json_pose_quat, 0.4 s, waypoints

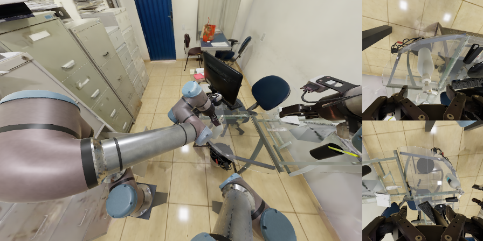R 370 -369 433, 48 -2 -88, 3 100 -1, 87. L 468 -118 253, 17 -55 -82, 96 30 0, 87. Camera 57 26 771, 58 12 -80, 13 -99 -5
{"right": {"position": [0.370, -0.369, 0.433], "rotation": [0.247, 0.012, 0.969, -0.009], "gripper": 0.087}, "left": {"position": [0.468, -0.118, 0.253], "rotation": [0.242, 0.566, 0.768, -0.178], "gripper": 0.087}}

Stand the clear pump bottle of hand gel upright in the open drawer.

{"left": {"position": [0.482, -0.151, 0.197], "rotation": [0.241, 0.566, 0.768, -0.179], "gripper": 0.088}}
